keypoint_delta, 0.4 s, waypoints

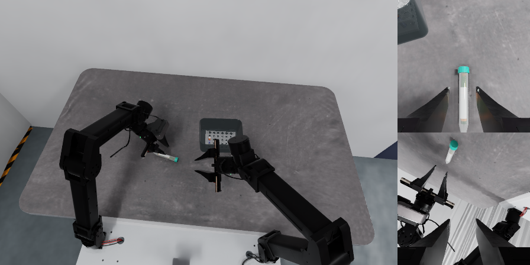R 15 762 350, -82 53 22, 3 43 -90, 33. L -117 866 468, 58 80 -19, -33 2 -94, 34. Camera 942, 2 84 54, 100 -3 0

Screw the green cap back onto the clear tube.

done
